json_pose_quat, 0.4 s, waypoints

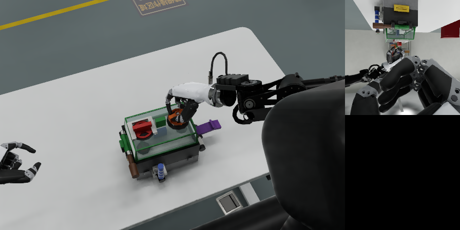R 455 -29 186, -5 81 -59, 99 9 4, 10, tips -67 119 184, -76 156 203, -73 119 151, -92 124 140, -112 129 130. L 439 322 244, 14 -95 -27, 99 15 0, 31, tips 49 112 185, 52 180 196, 53 126 143, 74 131 135, 94 134 126. Camera -26 173 968, 51 -22 -83, -39 -92 0
{"right": {"position": [0.455, -0.029, 0.186], "rotation": [0.324, -0.592, -0.665, -0.320], "gripper": 0.010, "thumb": [-0.067, 0.119, 0.184], "index": [-0.076, 0.156, 0.203], "middle": [-0.073, 0.119, 0.151], "ring": [-0.092, 0.124, 0.140], "little": [-0.112, 0.129, 0.130]}, "left": {"position": [0.439, 0.322, 0.244], "rotation": [0.458, 0.520, 0.603, -0.396], "gripper": 0.031, "thumb": [0.049, 0.112, 0.185], "index": [0.052, 0.180, 0.196], "middle": [0.053, 0.126, 0.143], "ring": [0.074, 0.131, 0.135], "little": [0.094, 0.134, 0.126]}}

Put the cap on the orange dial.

{"right": {"position": [0.456, -0.030, 0.189], "rotation": [0.323, -0.592, -0.665, -0.320], "gripper": 0.034, "thumb": [-0.068, 0.114, 0.186], "index": [-0.076, 0.166, 0.204]}, "left": {"gripper": 0.035, "thumb": [0.049, 0.114, 0.185], "index": [0.052, 0.179, 0.195]}}
